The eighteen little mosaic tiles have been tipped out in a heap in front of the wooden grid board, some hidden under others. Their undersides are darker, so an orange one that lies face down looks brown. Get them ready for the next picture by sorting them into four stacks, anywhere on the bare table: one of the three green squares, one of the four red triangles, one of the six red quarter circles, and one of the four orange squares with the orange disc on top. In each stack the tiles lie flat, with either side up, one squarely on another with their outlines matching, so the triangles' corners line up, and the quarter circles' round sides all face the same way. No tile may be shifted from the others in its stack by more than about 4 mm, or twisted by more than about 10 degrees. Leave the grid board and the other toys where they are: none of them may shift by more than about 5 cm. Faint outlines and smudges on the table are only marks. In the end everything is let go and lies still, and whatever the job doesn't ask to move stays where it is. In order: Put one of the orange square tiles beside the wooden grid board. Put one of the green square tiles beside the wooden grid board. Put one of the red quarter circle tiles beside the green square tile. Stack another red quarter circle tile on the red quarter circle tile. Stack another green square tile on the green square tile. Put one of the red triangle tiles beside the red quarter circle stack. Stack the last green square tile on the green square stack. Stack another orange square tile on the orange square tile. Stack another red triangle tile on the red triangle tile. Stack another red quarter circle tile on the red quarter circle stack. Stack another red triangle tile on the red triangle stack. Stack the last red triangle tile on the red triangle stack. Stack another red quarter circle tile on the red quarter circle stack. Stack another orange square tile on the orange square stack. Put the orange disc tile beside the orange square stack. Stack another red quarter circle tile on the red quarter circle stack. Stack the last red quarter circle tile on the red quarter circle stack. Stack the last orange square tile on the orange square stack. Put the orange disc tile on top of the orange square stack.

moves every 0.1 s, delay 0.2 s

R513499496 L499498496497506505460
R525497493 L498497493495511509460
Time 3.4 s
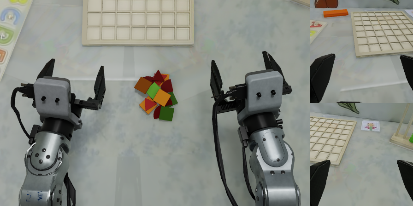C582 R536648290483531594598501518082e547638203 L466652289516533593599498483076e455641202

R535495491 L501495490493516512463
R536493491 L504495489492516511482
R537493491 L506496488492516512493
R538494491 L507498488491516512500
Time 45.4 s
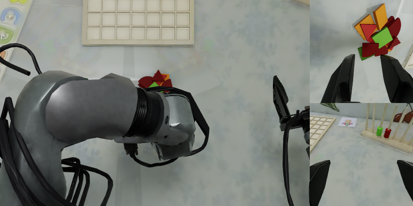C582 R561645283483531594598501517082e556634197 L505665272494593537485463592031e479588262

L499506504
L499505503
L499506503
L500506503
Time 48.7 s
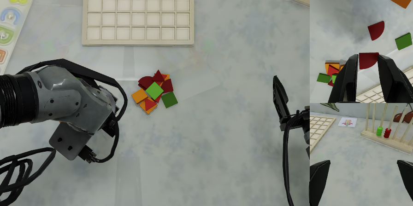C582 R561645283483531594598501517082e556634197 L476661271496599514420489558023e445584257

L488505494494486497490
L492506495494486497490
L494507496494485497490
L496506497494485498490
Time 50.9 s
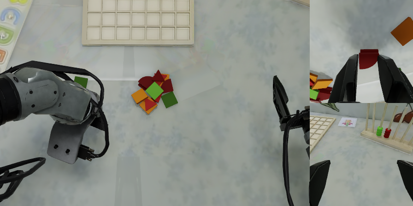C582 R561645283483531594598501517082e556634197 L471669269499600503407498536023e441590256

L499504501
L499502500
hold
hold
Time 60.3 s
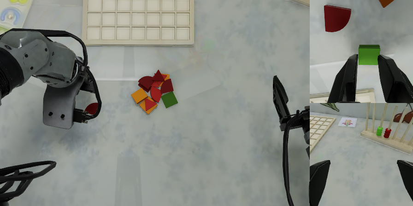C582 R561645283483531594598501517082e556634197 L465670284498600503402498519024e445592258

hold
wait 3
L500500500500500500514
L500500500500500500508
L500500500500500500505
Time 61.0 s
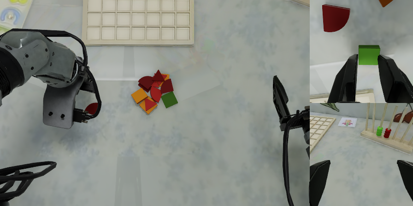C582 R561645283483531594598501517082e556634197 L465670284498600503402498519030e445593259

hold
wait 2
L500493500
L500486500
L507483499501496501500
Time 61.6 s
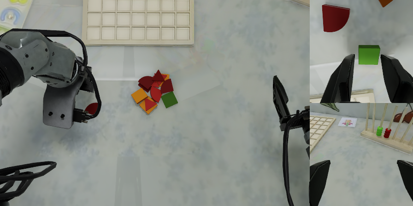C582 R561645283483531594598501517082e556634197 L464669284498600503402497519032e445592258

L514485497500492501500
L529488496501489501500
L538489497501488501500
L533492497501491500500
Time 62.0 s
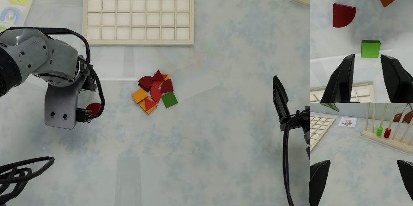C582 R561645283483531594598501517082e556634197 L469665283495600504401494511032e446590259

L532494497501492501500
L535494498501492501500
L541494497501492501500
L541493498502490501500
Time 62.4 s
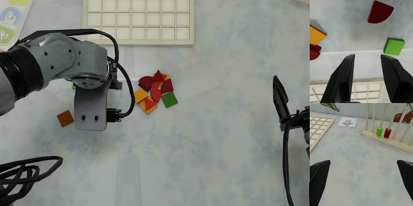C582 R561645283483531594598501517082e556634197 L479664282492600504400492503032e451590261

L542494498502490501500
L541494498502491500500
L536495498501491500500
L530495501502490501500
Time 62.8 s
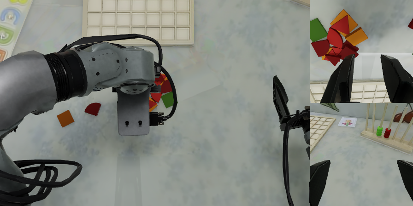C582 R561645283483531594598501517082e556634197 L495663280490599505401490494032e462591264

L526496500501491501500
L521497500501492500500e514508500
L512497501501495499500e506506500
L510497501501494500500
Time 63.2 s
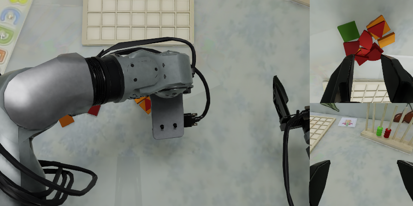C582 R561645283483531594598501517082e556634197 L503663280488599505402489486032e469593264

L510497502502494501500
L511497501502493501500
L509498499501494500500
L506501500500496500500
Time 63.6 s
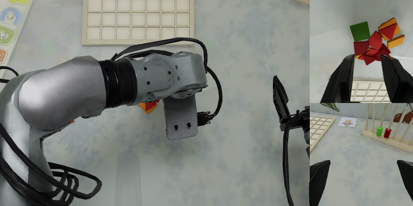C582 R561645283483531594598501517082e556634197 L506662280486599507403488481032e472595264

L503504501
L501506502
L501504501
hold
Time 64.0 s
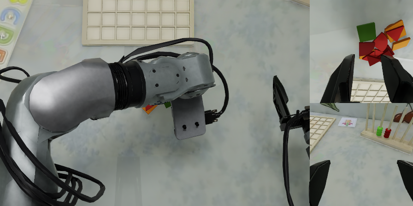C582 R561645283483531594598501517082e556634197 L507664280485599506404487477032e473596264

hold
hold
hold
L501493500
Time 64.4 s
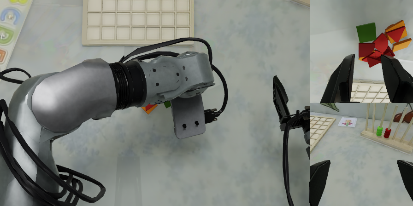C582 R561645283483531594598501517082e556634197 L507664281485599506404487476032e473596264

L501486500
L499487499500492498500
L498492496500484497500
L495496493501479496500
L493497491501478496500
L490498489501478496500
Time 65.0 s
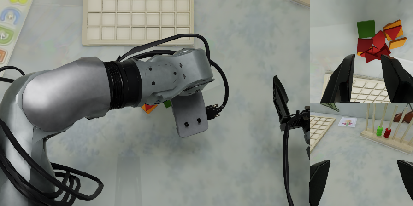C582 R561645283483531594598501517082e556634197 L506661280487599505409490460032e470594264

L489499487500478496500
L488499486500477496500
L488499487500478496500
L492499491500485497500
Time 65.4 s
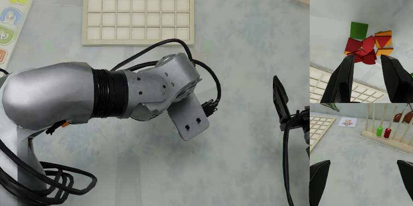C582 R561645283483531594598501517082e556634197 L502661277490599503420494440032e467594264

L493499492500486497500
L495499492500485497500
L495499493500486498500
L496498494500485497500
